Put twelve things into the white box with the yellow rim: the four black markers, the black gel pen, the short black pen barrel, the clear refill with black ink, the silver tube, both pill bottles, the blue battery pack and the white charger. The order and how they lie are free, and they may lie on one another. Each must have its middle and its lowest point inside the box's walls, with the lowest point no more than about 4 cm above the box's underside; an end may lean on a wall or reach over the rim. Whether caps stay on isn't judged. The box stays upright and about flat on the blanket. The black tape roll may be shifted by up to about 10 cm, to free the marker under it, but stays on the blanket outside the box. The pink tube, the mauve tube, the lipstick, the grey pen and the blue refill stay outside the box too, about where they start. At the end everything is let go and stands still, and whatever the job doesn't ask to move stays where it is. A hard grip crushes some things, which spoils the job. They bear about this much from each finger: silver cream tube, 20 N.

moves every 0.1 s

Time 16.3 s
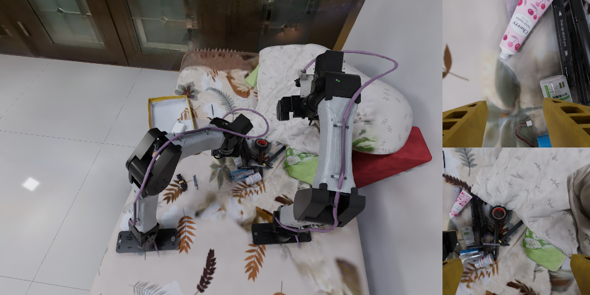C557 R558641370497588547600500505094 L504702372499590543600502499049

L536490490519478500500
L526500495516481501500
L518506496513484502500
L506501501510487502500
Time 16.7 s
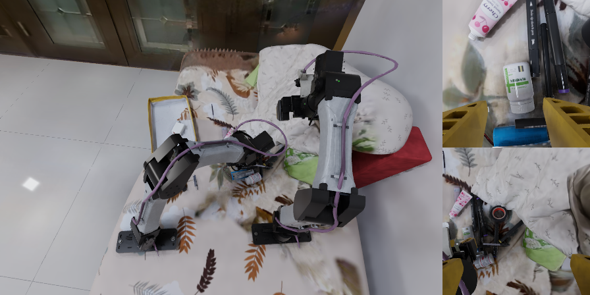C557 R558641370497588547600500505094 L515705366493586551599501512049

L500494506509491502500
L497488509508493501500
L498487509507495501500
L498488508506497501500
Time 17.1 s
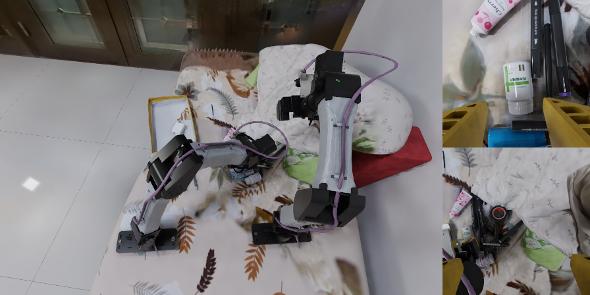C557 R558641370497588547600500505094 L515706366490584553598501517049

L498488508505498502500
L498489507505498502500
L498489507505498502500
L498489507505498502500
L498489507505498502500
L498489507505498502500
L498491506505498502500
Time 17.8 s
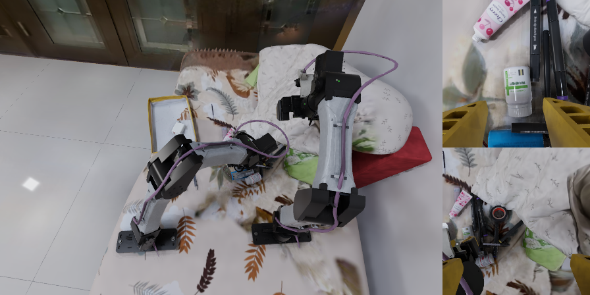C557 R558641370497588547600500505094 L515705367489583554598501518049

L498494504503499501500
L498498502
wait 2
L499506504
L500514507500501501500
